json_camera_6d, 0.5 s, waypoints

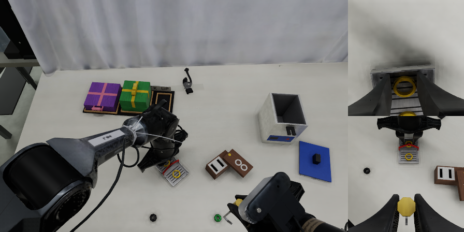R 119 165 419, -44 1 90, 75 -54 37, 14. L -29 130 679, 0 56 83, 75 -55 37, 22. Camera 655, 0 -56 -83
{"right": {"position": [0.119, 0.165, 0.419], "rotation": [-0.494, -0.839, -0.228, 0.752, -0.544, 0.372], "gripper": 0.014}, "left": {"position": [-0.029, 0.130, 0.679], "rotation": [-0.660, -0.623, 0.419, 0.751, -0.547, 0.369], "gripper": 0.022}}

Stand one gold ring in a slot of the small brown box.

{"right": {"position": [0.119, 0.165, 0.419], "rotation": [-0.494, -0.839, -0.227, 0.752, -0.544, 0.372], "gripper": 0.000}, "left": {"position": [-0.022, 0.099, 0.633], "rotation": [-0.495, -0.767, 0.408, 0.869, -0.422, 0.259], "gripper": 0.012}}
